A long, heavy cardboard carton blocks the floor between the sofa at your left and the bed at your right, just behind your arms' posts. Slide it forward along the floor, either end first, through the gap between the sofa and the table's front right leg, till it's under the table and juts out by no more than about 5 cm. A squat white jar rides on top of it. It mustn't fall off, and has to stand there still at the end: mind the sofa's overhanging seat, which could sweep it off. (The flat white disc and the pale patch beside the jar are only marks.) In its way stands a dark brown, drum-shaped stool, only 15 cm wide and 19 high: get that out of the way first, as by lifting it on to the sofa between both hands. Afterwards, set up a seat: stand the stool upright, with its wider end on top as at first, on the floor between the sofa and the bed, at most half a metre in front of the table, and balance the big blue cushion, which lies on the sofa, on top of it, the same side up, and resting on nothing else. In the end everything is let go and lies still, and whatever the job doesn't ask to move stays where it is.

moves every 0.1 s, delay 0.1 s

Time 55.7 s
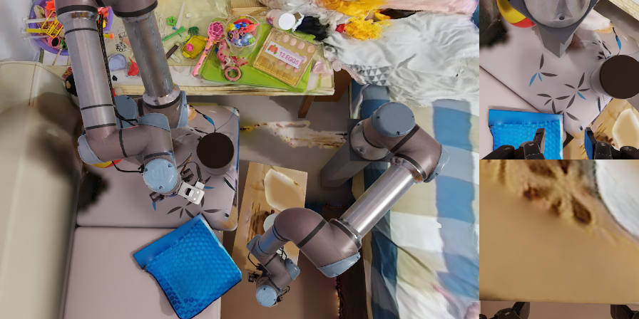C575 R529956239504598520598500482087 L451799308496600508581499558048

R506499521
R506499521
R506499523501498500500
R507499524
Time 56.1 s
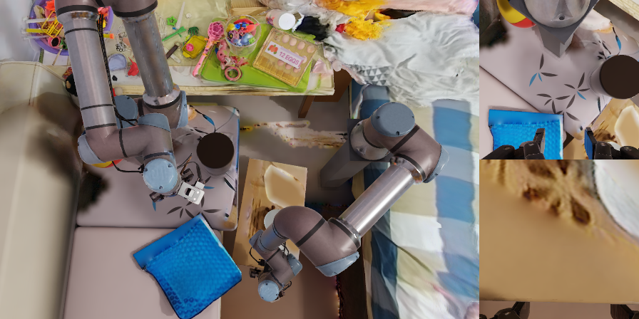C575 R531956243504598520599500484087 L451799308496600508581499558048

R507499525500498500500
R507498525
R507498525500498500500
R507498525
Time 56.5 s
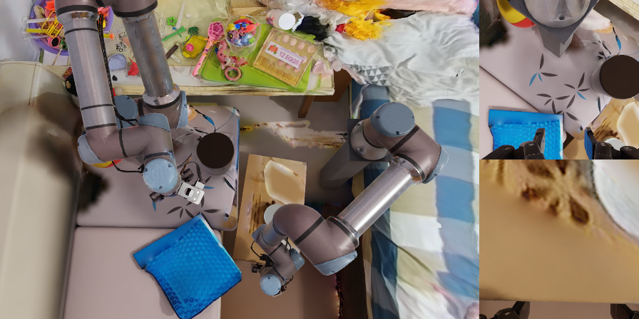C575 R533956249504598520599499485087 L451799308496600508581499558048

R506499525501498500500
R505499525
R505499526501498501500
R504499526
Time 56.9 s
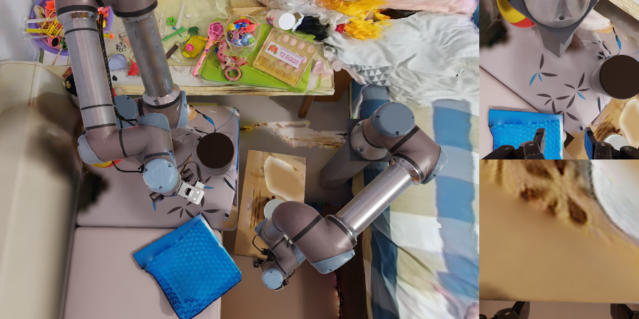C575 R535956254503598520599499487087 L451799308496600508581499558048

R504499526500498501500
R504499526
R504499526500498500500
R504498526
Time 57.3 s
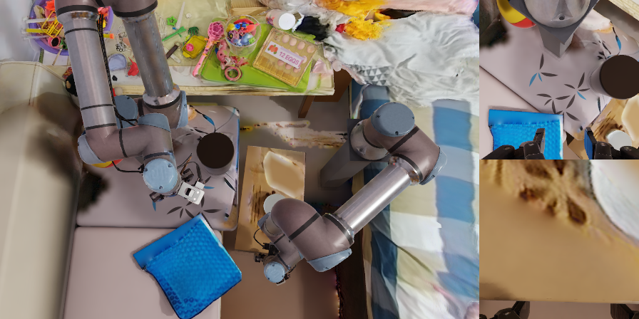C575 R536956260502598520599500488087 L451799308496600508581499558048

R504498526
R503498526
R502499526501499500500
R502499526
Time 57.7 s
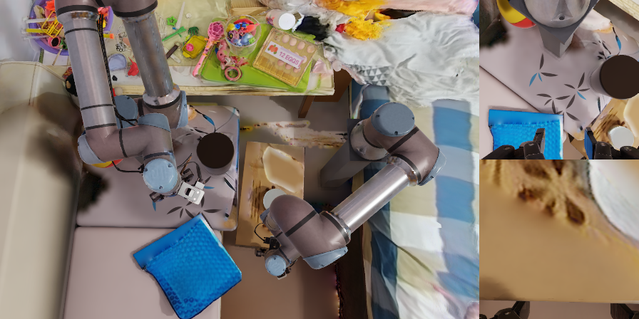C575 R537956266502598520599500489087 L451799308496600508581499558048

R501499526
R501499527501498500500
R502499527
R502500527
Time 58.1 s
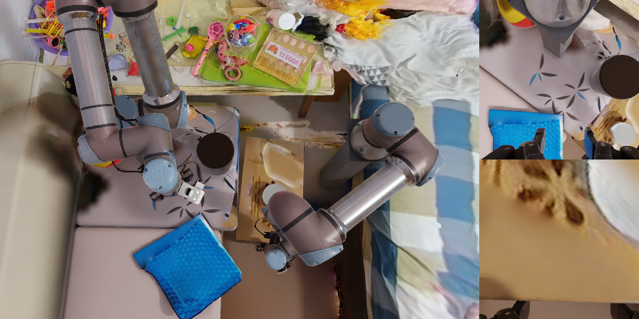C575 R537956272502598520600500490087 L451799308496600508581499558048

R502500527
R502500527502499500500
R501500528
R501500528503499500500
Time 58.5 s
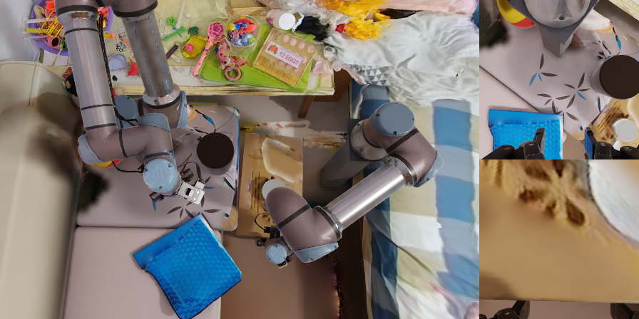C575 R538956277502598520600500492087 L451799308496600508581499558048

R501501528503499500500
R501501528503500500500
R500501528503500500500
R500500528503500500500
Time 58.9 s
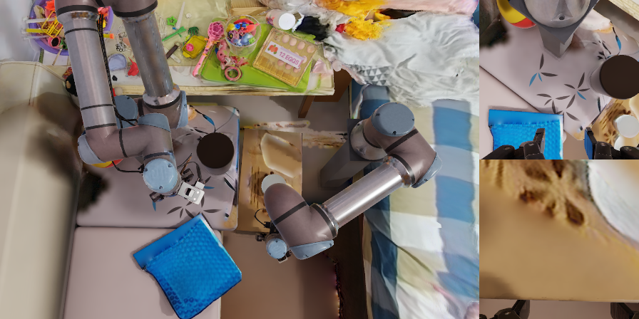C575 R538956283502598522600500492087 L451799308496600508581499558048

R500500522
R500500521
R500500519503500500500
R500500519
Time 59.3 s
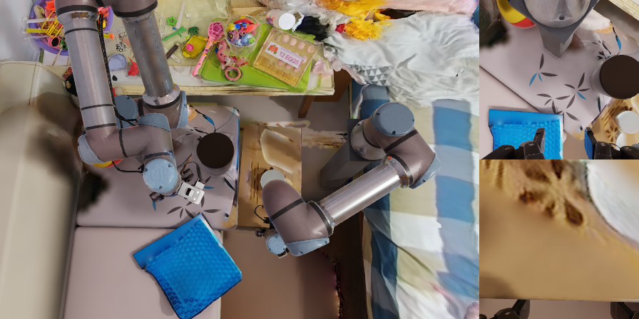C575 R537956288502597523600500492087 L451799308496600508581499558048

R500500519
R500500518
R500500517502500499500
R500500516
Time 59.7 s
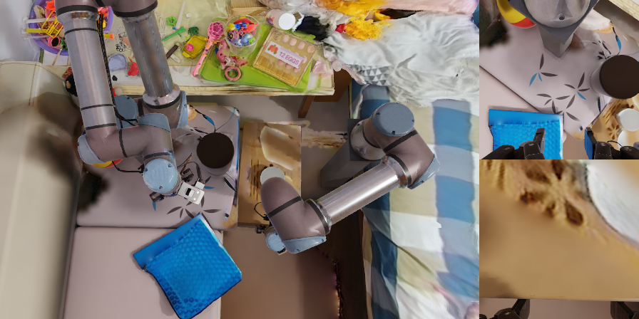C575 R537956292502597525600500492087 L451799308496600508581499558048

R500501515
R500501514502500500500
R500500512
R500500511
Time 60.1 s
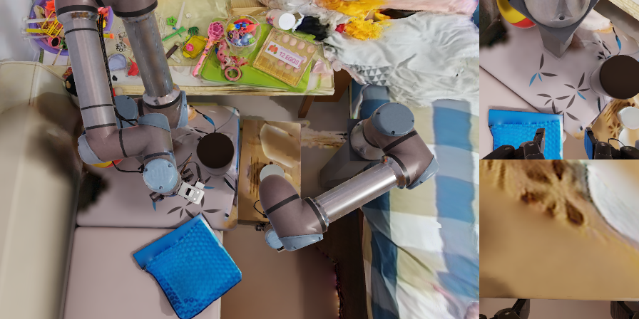C575 R537956295502597526600500492087 L451799308496600508581499558048

R500500511
R500500510
R500500509
R501500509502500500500
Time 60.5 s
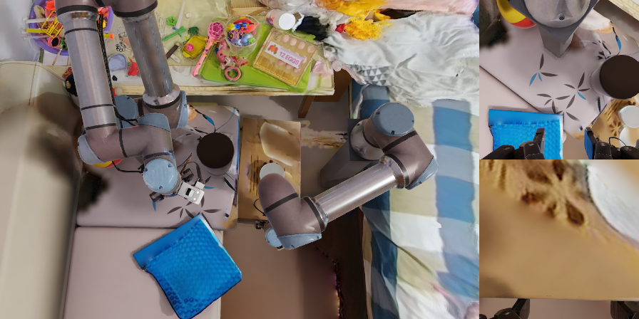C575 R537956297502597526600500492087 L451799308496600508581499558048

R501500508
R501500508
R501500507
R501500507
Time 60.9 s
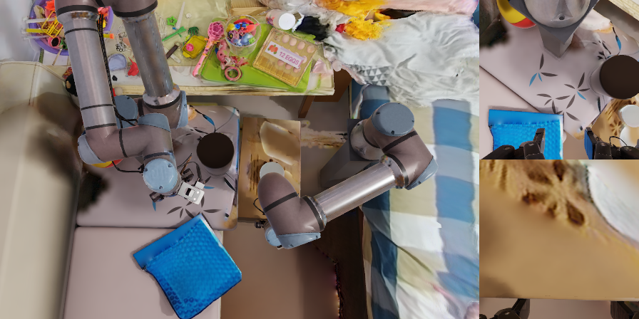C575 R537956298502596527600500493087 L451799308496600508581499558048

R501500507
R501500507
R500500507
R500500507
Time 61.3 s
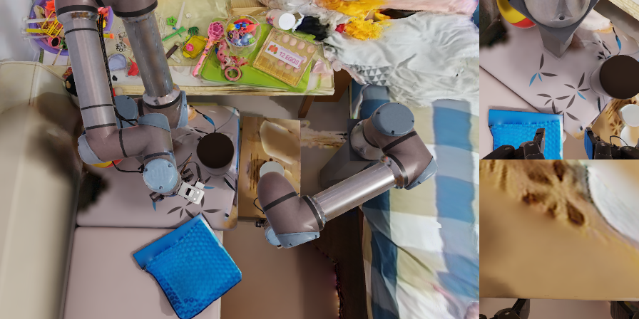C575 R537956299502596527600500493087 L451799308496600508581499558048

R500500507
R501500507
R501500506
R501500505
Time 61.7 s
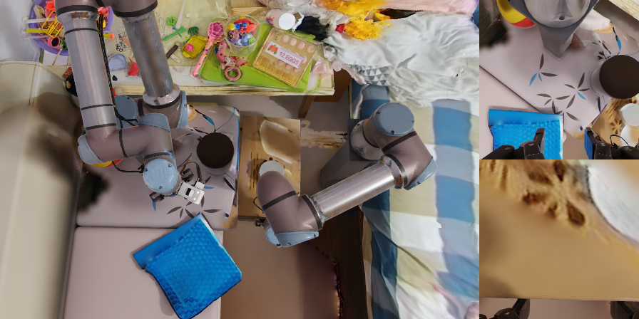C575 R536956300502596527600500493087 L451799308496600508581499558048

R501500504
R501500503
R501500503
R501500503
R501500503
R501500503
R500500509502500499500
R499500515
R497500520503500499500
R497500524503500500500
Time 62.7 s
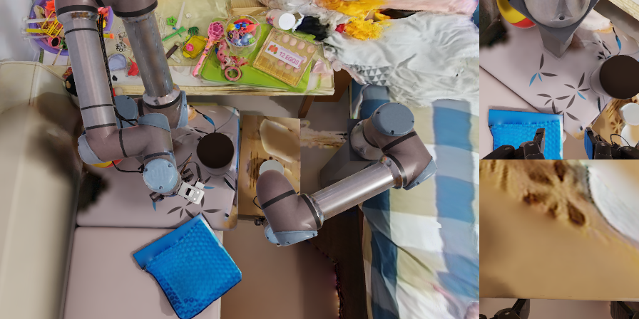C575 R536956302502596528600500493087 L451799308496600508581499558048

R496500526503500500500
R496500527503500500500
R496500527503499500500
R496500527503499500500
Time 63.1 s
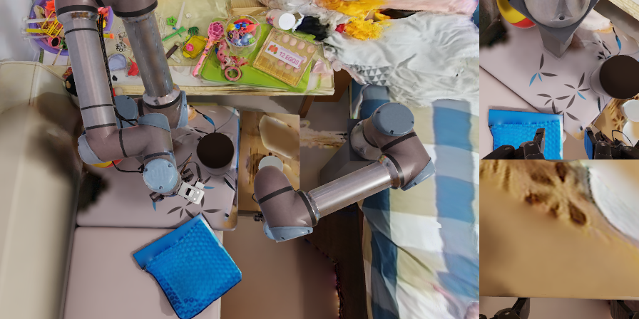C575 R535956307502596529600500493087 L451799308496600508581499558048

R497500522503499500500
R497500522503500500500
R497500522503500500500
R496500524503500500500
